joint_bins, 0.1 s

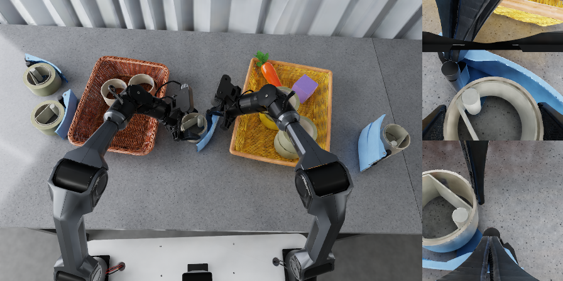R joints 14 118 -91 45 51 -81, 448 -61 67, 24 64 -73, 94 -33 1, 0. L joints -18 126 -98 -52 62 90, 411 2 53, 4 -72 -70, -100 -6 1, 82. Camera -2 -1 868, 40 -5 -92, -4 -100 4

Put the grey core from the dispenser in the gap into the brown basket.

128 128 128 128 128 128 0 127 123 127 130 127 119 184
